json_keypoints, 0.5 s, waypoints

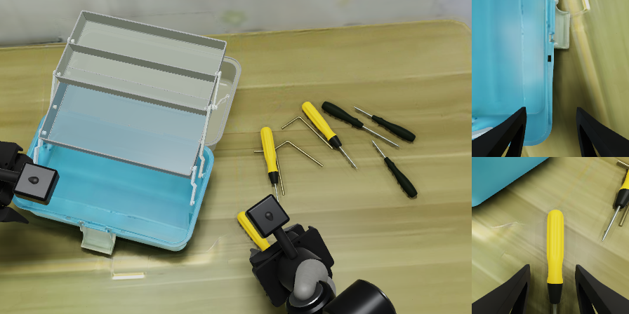R 390 -43 37, 53 35 -77, 56 -83 0, 39. L 450 292 98, -11 -32 -94, -96 29 1, 45. Camera 183 11 879, 38 -2 -92, -4 -100 0
{"right": {"points": [326.6, -85.8, 129.2, 373.5, -18.8, 36.4, 406.6, -68.1, 36.6]}, "left": {"points": [462.8, 330.0, 211.7, 419.1, 301.5, 98.9, 481.0, 282.8, 98.1]}}

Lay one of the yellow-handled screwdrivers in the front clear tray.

{"right": {"points": [342.1, -72.6, 104.0, 391.0, -7.7, 11.6, 421.3, -52.8, 11.9]}, "left": {"points": [462.6, 329.0, 183.2, 419.4, 300.0, 70.2, 482.5, 281.5, 70.0]}}
